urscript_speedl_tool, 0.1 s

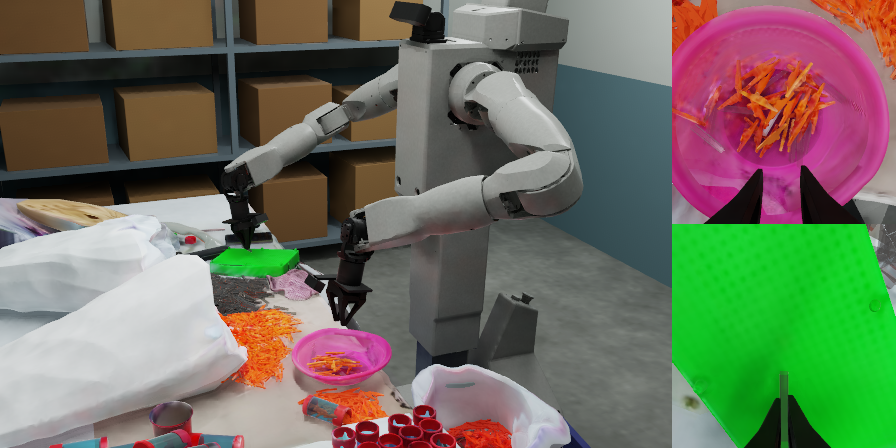R -278 827 2072, 16 98 -12, -68 2 -73, 4. L 12 767 1469, -19 98 -12, -52 0 85, 24. Camera 897, 0 34 94, 100 0 0

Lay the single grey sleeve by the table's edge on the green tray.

speedl(in_tool([0.003, 0.004, 0.003, -0.06, -0.02, 0.01]), a=5) # right
rq_move(187) # right
speedl(in_tool([0.000, 0.000, 0.000, 0.00, 0.00, 0.00]), a=5) # left
rq_move(188) # left
